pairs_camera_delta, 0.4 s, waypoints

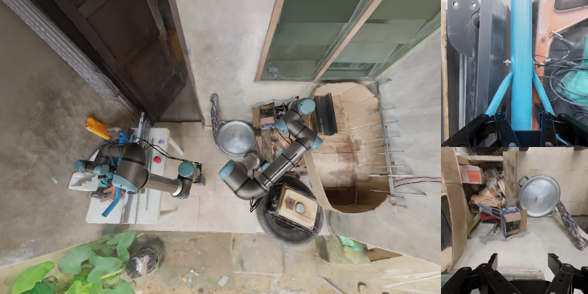R 416 -250 1034, 4 -19 98, -100 -1 4, 88. L -825 183 1290, 21 21 95, -97 14 19, 52. Camera 1351, -1 -32 -95

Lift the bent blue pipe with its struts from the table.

R: grip=-30 | L: position x=-1 y=+0 z=-1 rotation rx=+0.2 ry=+0.0 rz=+0.0 grip=-40
